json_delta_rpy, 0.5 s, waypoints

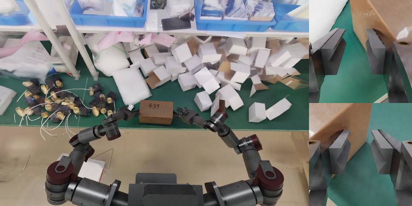R 494 -109 117, 55 42 -72, 61 -79 1, 25. L 498 166 119, 52 -32 -80, -53 -85 -1, 24. Camera 13 55 1274, 42 -1 -91, 2 -100 2

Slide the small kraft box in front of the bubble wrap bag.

{"right": {"position": {"x": 1.0, "y": 12.7, "z": 1.9}, "rotation": {"roll": 0.5, "pitch": 0.0, "yaw": 1.0}, "grip": 0.31}, "left": {"position": {"x": -3.7, "y": 8.6, "z": 0.9}, "rotation": {"roll": -0.3, "pitch": 0.1, "yaw": 1.1}, "grip": 0.31}}
